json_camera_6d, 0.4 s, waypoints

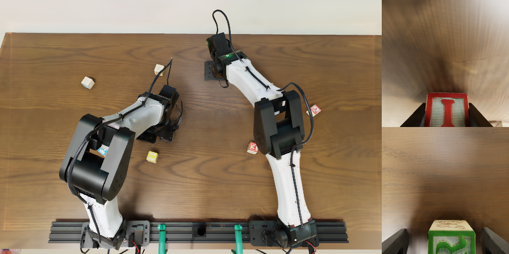R 103 -209 896, 0 -14 99, 100 2 1, 61. L -177 17 811, -47 23 85, -12 94 -33, 30. Camera 790, 1 -34 -94
{"right": {"position": [0.103, -0.209, 0.896], "rotation": [0.021, -0.990, -0.138, 1.000, 0.021, 0.006], "gripper": 0.061}, "left": {"position": [-0.177, 0.017, 0.811], "rotation": [0.873, 0.255, 0.415, -0.119, 0.938, -0.325], "gripper": 0.030}}

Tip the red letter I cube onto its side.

{"right": {"position": [0.106, -0.208, 0.896], "rotation": [0.023, -0.990, -0.138, 1.000, 0.024, -0.002], "gripper": 0.060}, "left": {"position": [-0.177, 0.017, 0.811], "rotation": [0.873, 0.255, 0.415, -0.119, 0.938, -0.325], "gripper": 0.018}}
